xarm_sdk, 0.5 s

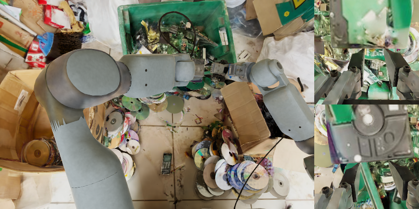R 647 -118 345, 49 44 -75, 86 -12 50, 41. L 631 40 369, 52 -9 -85, -85 1 -52, 26. Camera 148 196 1158, 37 -9 -92, -4 -100 9
right.set_servo_cartesian([647.0, -118.1, 344.6, 146.6, -25.8, 98.3])
right.set_gripper_position(347)
left.set_servo_cartesian([630.9, 40.0, 369.2, -148.3, -4.3, -93.1])
left.set_gripper_position(220)

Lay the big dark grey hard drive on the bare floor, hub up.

right.set_servo_cartesian([573.2, -73.0, 325.7, 156.0, -27.3, 96.4])
right.set_gripper_position(350)
left.set_servo_cartesian([558.9, 23.5, 339.0, -157.7, -10.3, -95.6])
left.set_gripper_position(219)
